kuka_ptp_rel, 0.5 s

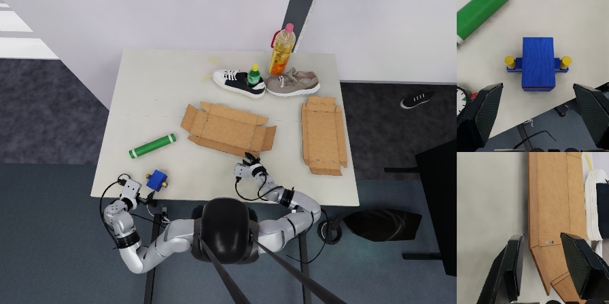R joints -41 -61 58 -35 10 45 0, 319 -68 53, 72 43 -54, 65 -14 75, 35. L joints 33 46 61 -26 -16 48 -77, 153 326 92, 66 -27 -70, -39 -92 -1, 72. Camera 14 4 1000, 33 0 -95, 6 -100 2

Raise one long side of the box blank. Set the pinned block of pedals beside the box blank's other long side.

R: PTP_REL {A1 0.20, A2 0.69, A3 0.56, A4 1.11, A5 -0.53, A6 -0.62, A7 -0.32}
R: GRIP(35.7)
L: PTP_REL {A1 2.53, A2 1.58, A3 -0.32, A4 0.77, A5 -4.28, A6 -1.28, A7 3.46}
L: GRIP(72.3)
